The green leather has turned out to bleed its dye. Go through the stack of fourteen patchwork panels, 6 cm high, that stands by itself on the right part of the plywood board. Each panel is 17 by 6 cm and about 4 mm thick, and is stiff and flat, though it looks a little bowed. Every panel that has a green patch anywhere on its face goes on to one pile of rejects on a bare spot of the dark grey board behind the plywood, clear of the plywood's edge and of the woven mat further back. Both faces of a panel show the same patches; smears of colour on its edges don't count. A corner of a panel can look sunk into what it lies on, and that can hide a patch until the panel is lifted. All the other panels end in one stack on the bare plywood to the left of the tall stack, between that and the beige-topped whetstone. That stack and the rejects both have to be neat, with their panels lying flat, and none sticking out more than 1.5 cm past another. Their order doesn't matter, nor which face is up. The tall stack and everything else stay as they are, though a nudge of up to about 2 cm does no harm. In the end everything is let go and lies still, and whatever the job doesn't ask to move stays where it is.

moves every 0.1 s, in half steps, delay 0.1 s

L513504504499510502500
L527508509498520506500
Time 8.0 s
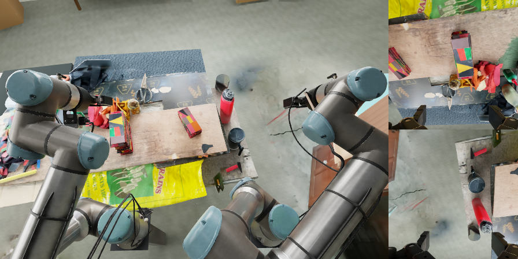C559 R596658366499589546400499499087 L413652363501586551400502498087

L561518520498548514500
L591526531496570520500
L627536543493598527500
L652544551492618531500
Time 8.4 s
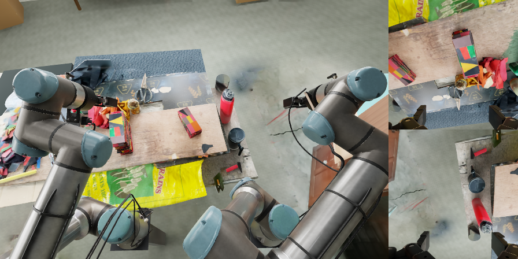C559 R596658366499589546400499499087 L421655365506587549402496519087

L669550555493630535500
L679550558492638537500
L683552559492642537500
L685552559492644539500
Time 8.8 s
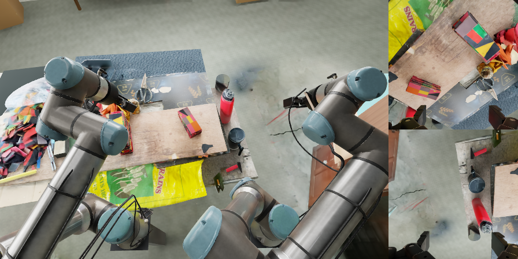C559 R596658366499589546400499499087 L441661372517590539427485567087

L687554558492646539500
L687554558492646539500
L685556558492646539500
L685556558490646539500
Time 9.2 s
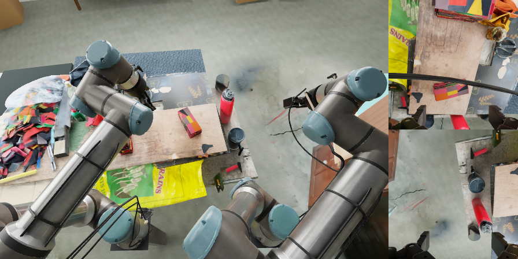C559 R596658366499589546400499499087 L463667379521595524481480596087

L681564558490644539500
L679570558490644539500
L666584553490642537500
L654598550490640537500
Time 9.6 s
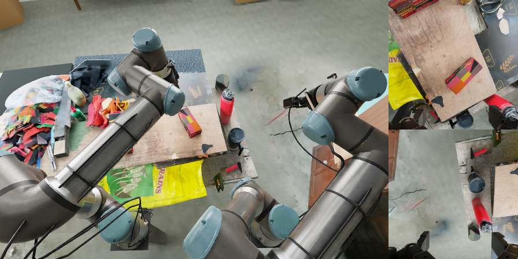C559 R596658366499589546400499499087 L484675386514599508542486590087

L624604540491624533500
L595608531493608529500
L563592520496576520500
L538576512498548514500
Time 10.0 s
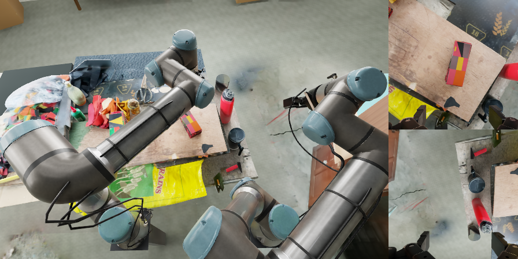C559 R596658366499589546400499499087 L499688391503600500581497558087

L521550507498526508500
L511532504499512504500
L506518502499506502500
L504510501
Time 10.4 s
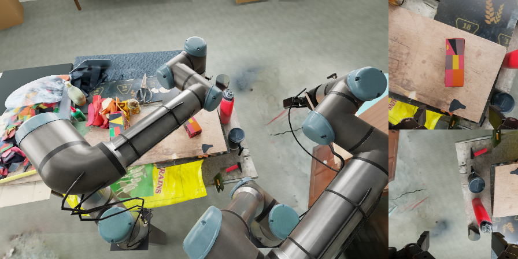C559 R596658366499589546400499499087 L501693392500600500587500549087

L502506501
hold
hold
hold
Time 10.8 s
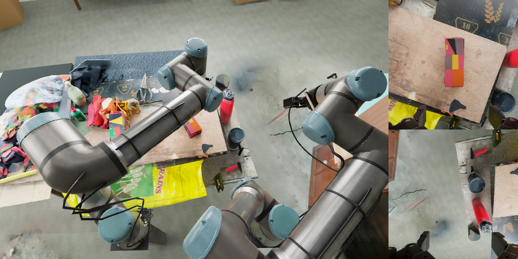C559 R596658366499589546400499499087 L501694392500600500587500549087

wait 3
L500518500
L499536502
L499584502
L499628504
L498672506
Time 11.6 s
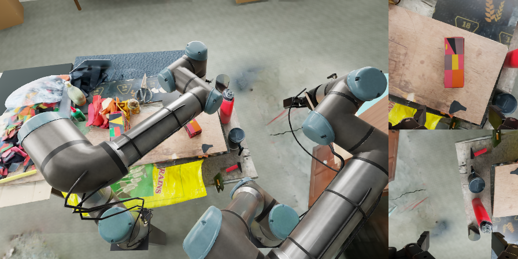C559 R596658366499589546400499499087 L501700392500600500588500548087

L496702505500498500500
L494710506
L494710506
L494678504
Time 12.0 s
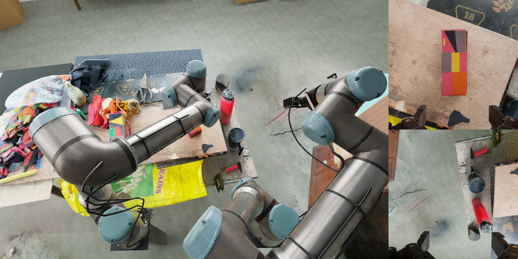C559 R596658366499589546400499499087 L501724393500600500587500549087

L495648503500496500500
L495608503
L496578501
L496548501
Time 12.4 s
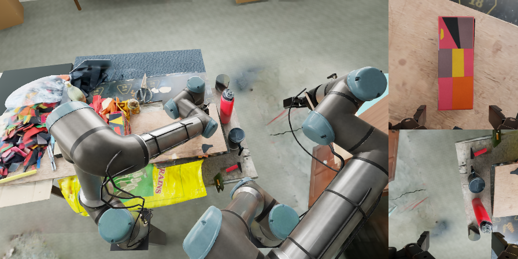C559 R596658366499589546400499499087 L501741393500600500587500550087

L497528501
L497514501
L497506501
L497502501
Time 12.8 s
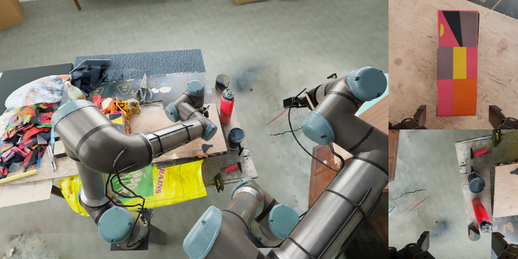C559 R596658366499589546400499499087 L501744393500600500587500550087

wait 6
L500512500
L502522501
L502526501
L502526501
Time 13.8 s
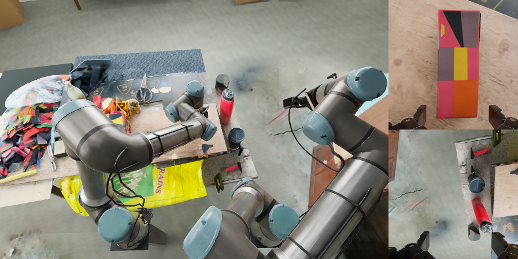C559 R596658366499589546400499499087 L501746393500600500586500550087

L500520500
L500514500
L500508500
L500504500
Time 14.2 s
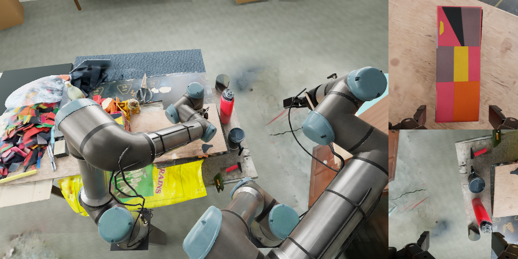C559 R596658366499589546400499499087 L501748393500600500586500550087

hold
hold
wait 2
L500500500500500500469
L499500502500500500469
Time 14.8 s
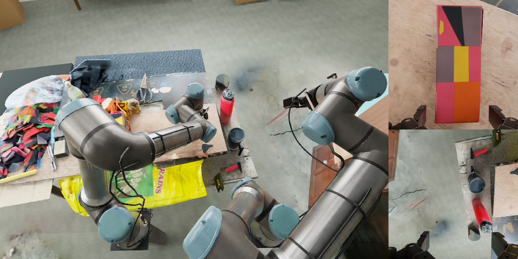C559 R596658366499589546400499499087 L501748393500600500587500550087

L499500502500500500469
hold
L500500500500500500479
L502500501500500500493
